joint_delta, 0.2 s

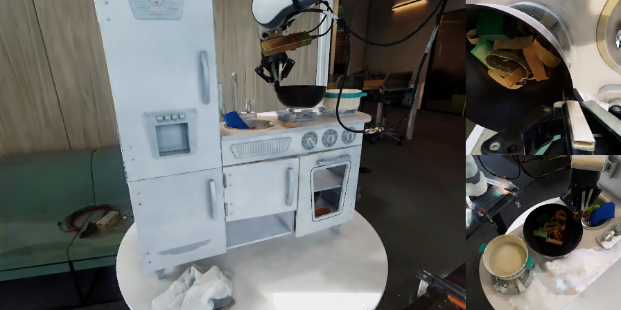R joints -3 17 11 -79 -23 107 28, 707 -4 108, 23 -30 -93, 33 92 -21, 4. Camera -15 543 176, 84 -43 -32, -47 -88 -4

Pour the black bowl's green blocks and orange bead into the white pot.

R505508500521501490500496
